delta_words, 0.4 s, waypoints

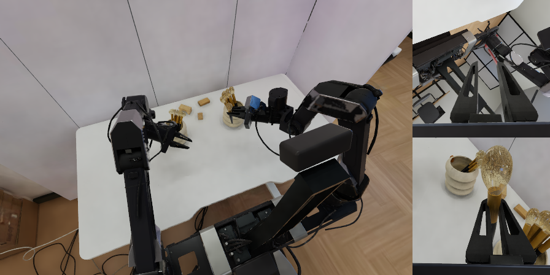R 94 588 511, -92 22 31, 23 -32 92, 13. L -69 624 389, 86 51 -6, 42 -64 64, 24. Camera 802, 0 83 55, 100 0 0

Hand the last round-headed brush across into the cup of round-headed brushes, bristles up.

R right 25 up 20 away 58 tipnear 8 cw 11 tipleft 1 close 13 L left 17 up 8 near 4 tipaway 0 open 73
